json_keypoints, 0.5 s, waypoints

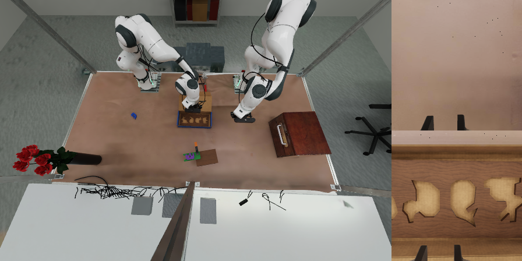R 366 1 136, 0 0 -100, -5 -100 0, 29. L 483 335 240, 0 0 -100, 0 -100 0, 26. Camera 854 35 1063, -31 -2 -95, -2 100 -1
{"right": {"points": [366.5, 0.9, 256.2, 367.6, 25.3, 136.2, 365.3, -23.6, 136.2]}, "left": {"points": [483.4, 334.1, 360.1, 482.8, 311.8, 239.9, 483.0, 357.4, 240.2]}}

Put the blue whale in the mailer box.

{"right": {"points": [362.6, -57.9, 320.5, 368.8, -7.5, 200.3, 357.1, -109.7, 200.8]}, "left": {"points": [483.5, 334.2, 360.0, 483.0, 311.7, 239.9, 483.1, 357.8, 240.1]}}
